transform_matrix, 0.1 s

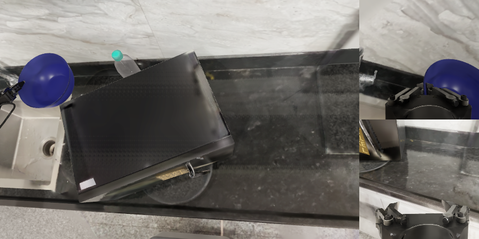R 300 -435 116, 76 33 -56, 40 -92 0, 88. L 780 452 240, 80 -6 -60, 13 -96 26, 4. Camera 476 -193 885, 27 18 -95, 5 -98 -17
right matrix: 0.516 0.402 0.756 0.300 0.226 -0.916 0.332 -0.435 0.826 0.000 -0.564 0.116; gripper: 0.088
left matrix: 0.587 0.129 0.799 0.780 0.288 -0.956 -0.058 0.452 0.756 0.264 -0.599 0.240; gripper: 0.004

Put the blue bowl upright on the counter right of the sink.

left matrix: 0.584 0.118 0.803 0.764 0.280 -0.958 -0.063 0.449 0.762 0.261 -0.592 0.310; gripper: 0.000
